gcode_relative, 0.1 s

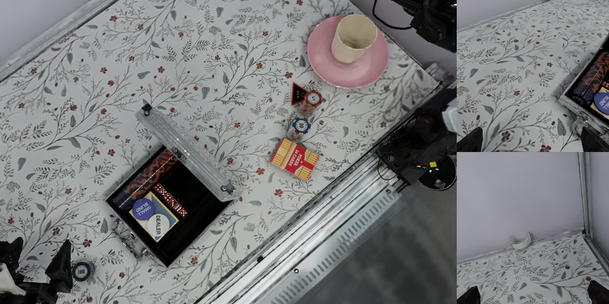R 372 -401 270, 99 5 -15, 1 -96 -30, 94. L 312 341 131, 63 -62 -47, -69 -73 4, 89. Camera 107 62 767, 18 -14 -97, -65 -76 -1

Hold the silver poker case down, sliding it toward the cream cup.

T2 G91 G1 X-1.8 Y-3.9 Z-5.4 A0.6 B0.3 C-3.8 S87.8
